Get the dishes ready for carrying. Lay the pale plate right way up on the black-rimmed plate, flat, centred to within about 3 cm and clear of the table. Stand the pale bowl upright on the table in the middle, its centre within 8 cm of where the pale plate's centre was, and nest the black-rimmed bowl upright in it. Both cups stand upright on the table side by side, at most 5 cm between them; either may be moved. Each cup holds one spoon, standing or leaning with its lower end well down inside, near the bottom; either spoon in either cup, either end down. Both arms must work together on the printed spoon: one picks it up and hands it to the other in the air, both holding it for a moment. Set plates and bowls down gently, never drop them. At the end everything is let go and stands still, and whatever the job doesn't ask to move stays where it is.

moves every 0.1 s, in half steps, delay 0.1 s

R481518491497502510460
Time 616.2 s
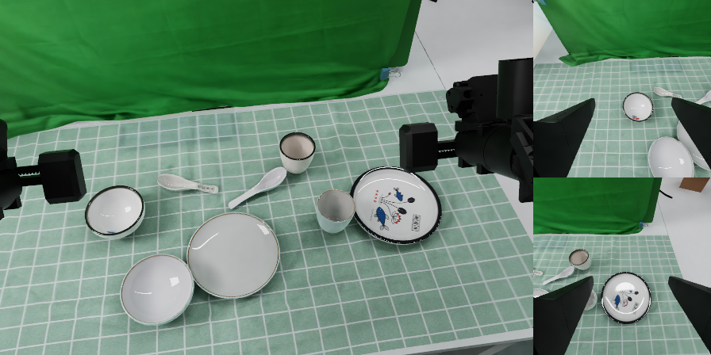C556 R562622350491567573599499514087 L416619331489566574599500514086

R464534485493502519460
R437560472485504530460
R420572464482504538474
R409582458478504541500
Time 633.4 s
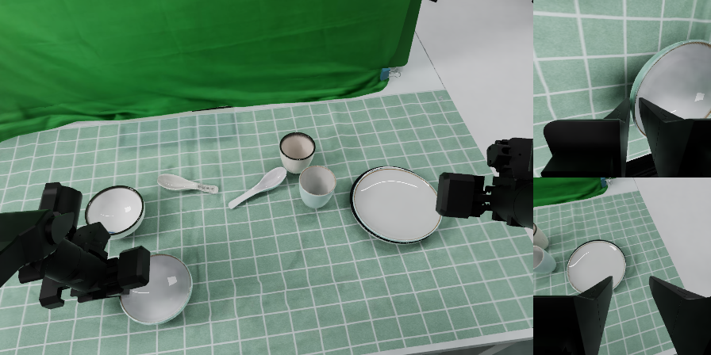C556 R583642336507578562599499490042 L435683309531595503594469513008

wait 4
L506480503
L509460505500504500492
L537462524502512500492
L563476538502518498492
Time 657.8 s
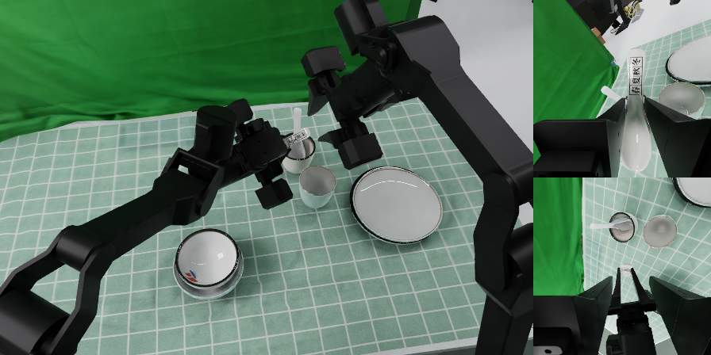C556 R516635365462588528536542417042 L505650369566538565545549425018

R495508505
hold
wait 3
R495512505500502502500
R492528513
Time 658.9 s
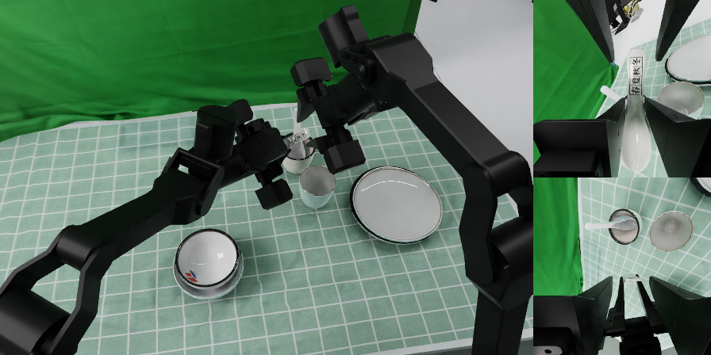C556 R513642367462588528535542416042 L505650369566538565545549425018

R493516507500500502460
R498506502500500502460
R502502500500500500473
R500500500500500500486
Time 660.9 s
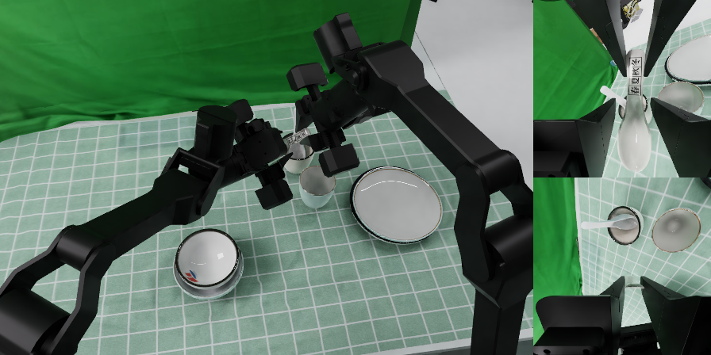C556 R512645368461588528535542416015 L506650369566538565545549425039

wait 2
L481490481
L461482462
L426480442493492505540
L399486432489484508540
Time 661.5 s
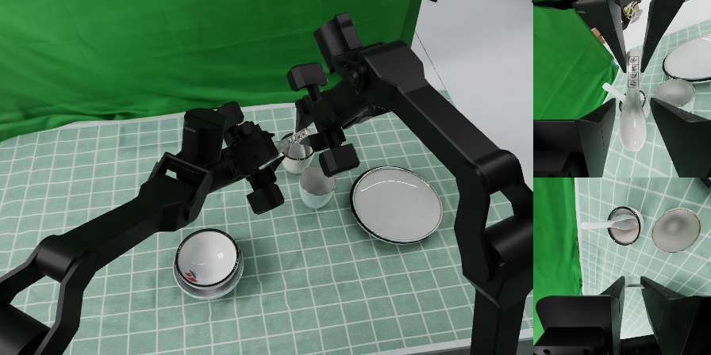C556 R512645368461588528535542416015 L498647362565539565545549425053

R514498498504496486490 L385494428484476512533
R529496494506494473490 L381500432482472515511
R548496493509488451490 L379500431480470515500
R560498491511482439490 L377500431482470515500
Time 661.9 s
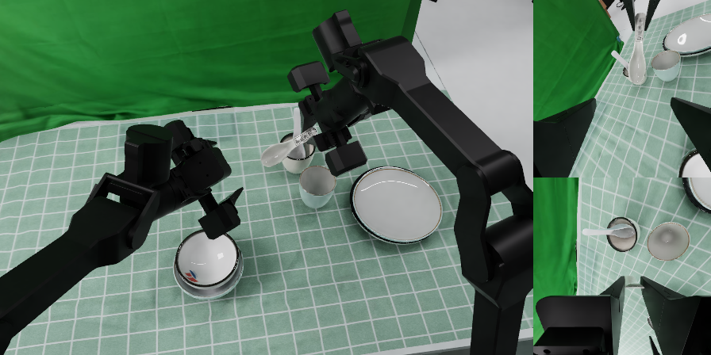C556 R516644368472591529543540419015 L477645350551551570553545428085

R562494489510478435490 L377500431480466515500
R562496489507478436490 L379500429480466515500
R548496493505484450490 L377500429480464515500
R533498495503488464490 L377500429480462513500
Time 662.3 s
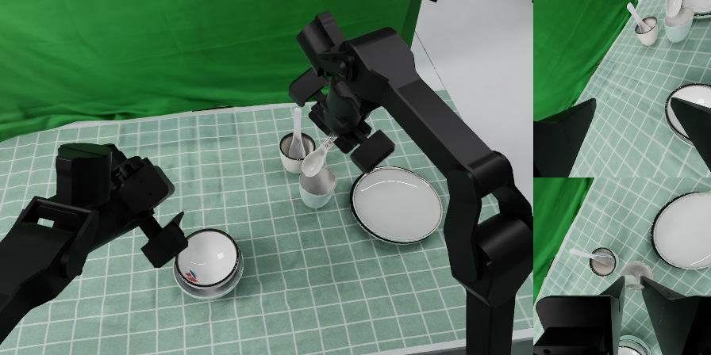C556 R529642366510593535570518431015 L450643334526566571565542437085

R515498496500494484490 L381498430478460513500
R504500499499498494490 L383498432478460513500
L411496448482468510500
L435498462489476506500
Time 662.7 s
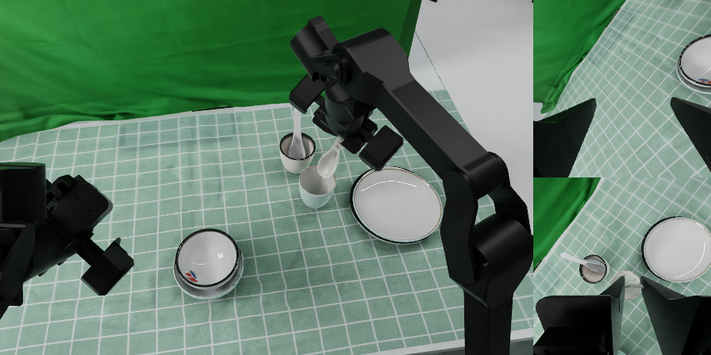C556 R530642365515592535573513433015 L427643321501577564576540450085

L470498481495490503500
L489500494
hold
hold
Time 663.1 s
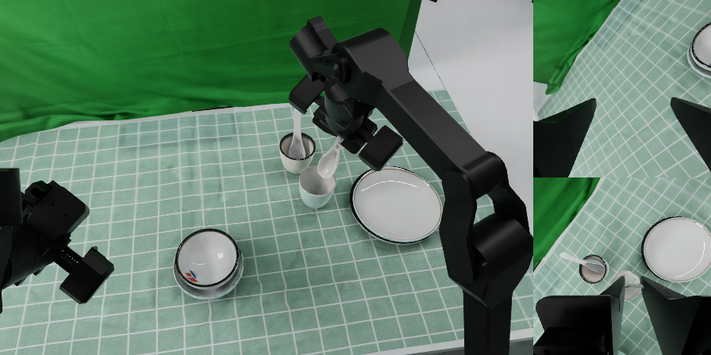C556 R530642365515592535573513433015 L423642318497578562578541452085

hold
R498524500
R496548501
R494566501
R492568501
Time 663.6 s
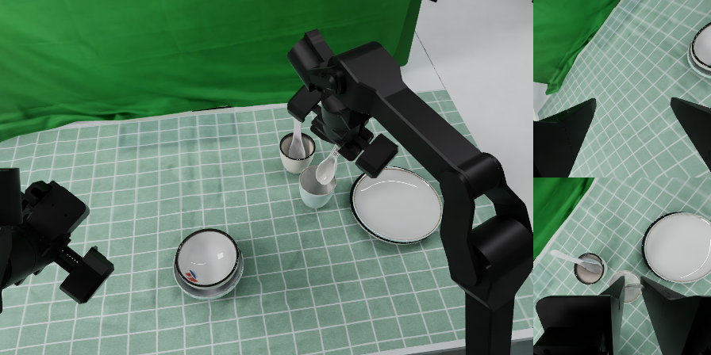C556 R530649365516593534573513433015 L423642318497578562578541452085

R494560501
R494550501
R496536499
R498528500
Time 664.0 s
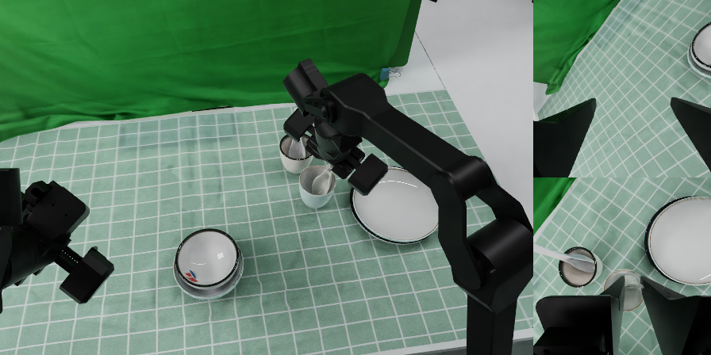C556 R529660365516593534573513433015 L423642318497578562578541452085

R498514500
R500504500
R500498500502500500525
R500498500502500500525
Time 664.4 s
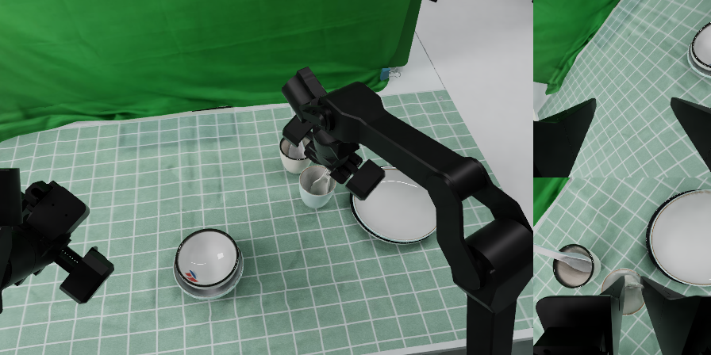C556 R529663365516592535573513433016 L423642318497578562578541452085

R500498500500500500523
hold
hold
hold
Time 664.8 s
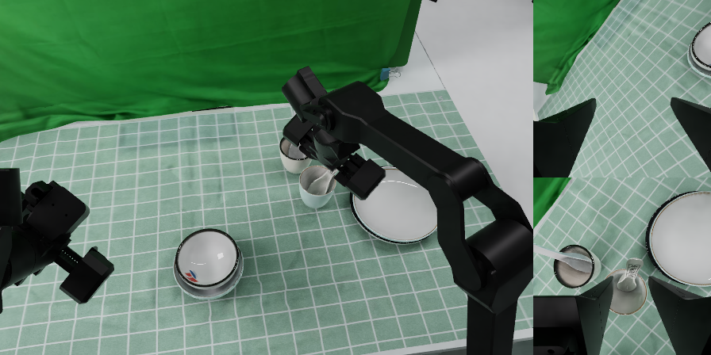C556 R529662365516592535573513433040 L423642318497578562578541452085

hold
R495476491
R492450483
R507438469503502507540
R526440459506504513540
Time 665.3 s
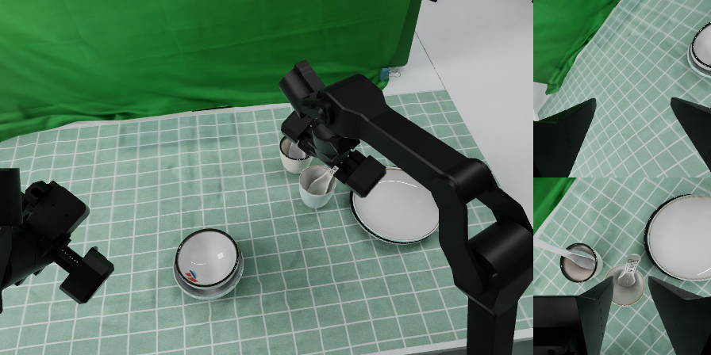C556 R528655362515592535573514433053 L423642318497578562578541452085

R561458446511510524533
R586472436516516531511
R601480430521520534500
R604478429523522534500
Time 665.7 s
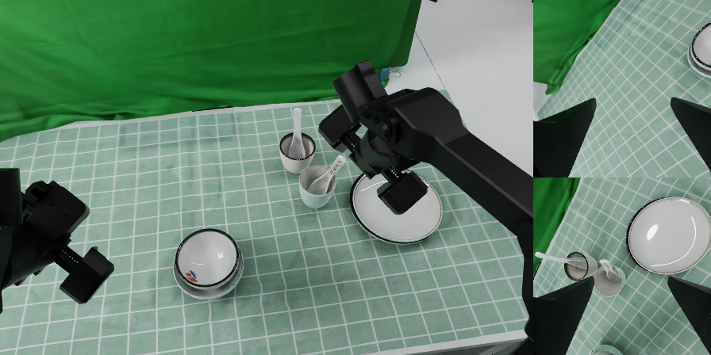C556 R544648350501590544561534428085 L423642318497578562578541452085

R604476429524524532500
R602476428526526528500
R577482445521522519500
R557488460516518513500
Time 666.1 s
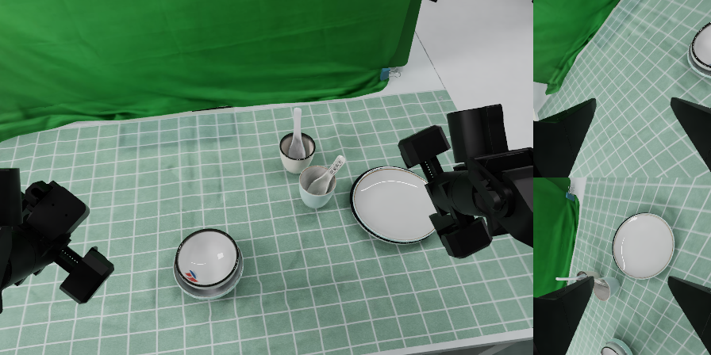C556 R561643338494582557541554427085 L423642318497578562578541452085

R525494481507508507500
R509498493
hold
hold
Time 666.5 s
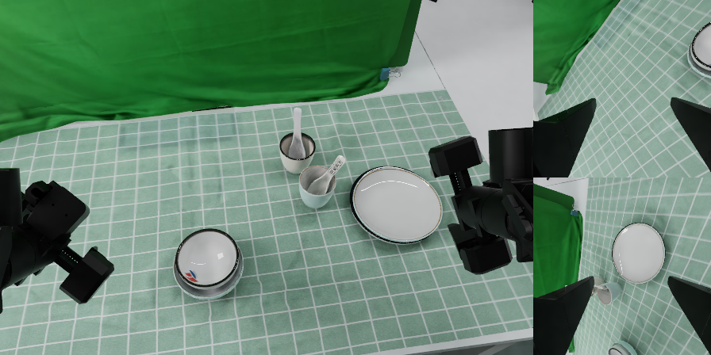C556 R567642334494579562534560427085 L423642318497578562578541452085

hold
hold
hold
hold
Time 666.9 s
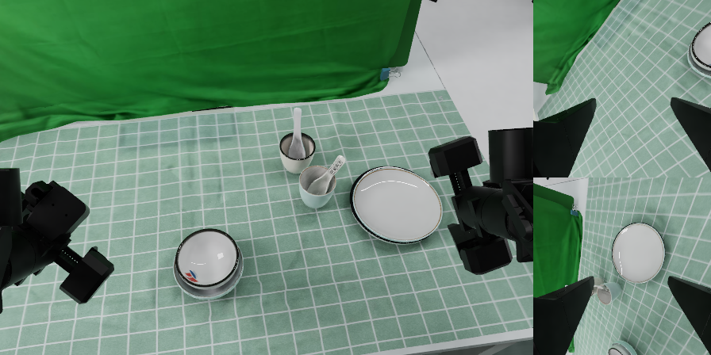C556 R567642334493579561534560427085 L423642318497578562578541452085

hold
hold
hold
hold
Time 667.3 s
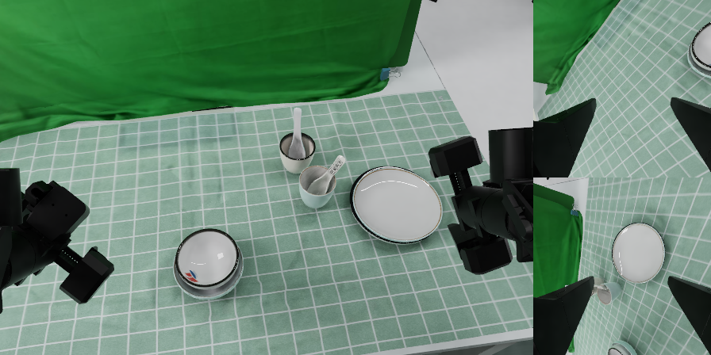C556 R567642334493579561534560427085 L423642318497578562578541452085

hold
hold
hold
hold
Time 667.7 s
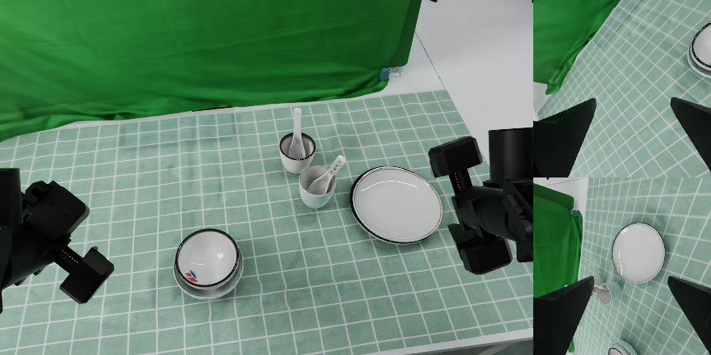C556 R567642334493579561534560427085 L423642318497578562578541452085

done
